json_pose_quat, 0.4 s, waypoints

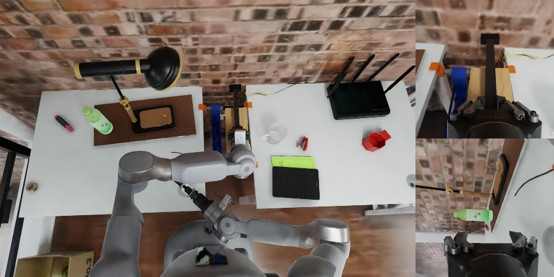R 344 135 103, 68 72 -12, -4 -13 -99, 81. L 570 -144 73, 71 -8 -70, -3 -100 8, 22. Camera 168 5 1148, 31 -1 -95, -4 -100 0
{"right": {"position": [0.344, 0.135, 0.103], "rotation": [0.610, -0.703, 0.254, -0.262], "gripper": 0.081}, "left": {"position": [0.570, -0.144, 0.073], "rotation": [0.043, 0.922, 0.000, 0.386], "gripper": 0.022}}

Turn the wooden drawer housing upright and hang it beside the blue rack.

{"right": {"rotation": [0.610, -0.703, 0.255, -0.262]}, "left": {"position": [0.568, -0.145, 0.008], "rotation": [0.044, 0.922, 0.000, 0.386], "gripper": 0.000}}
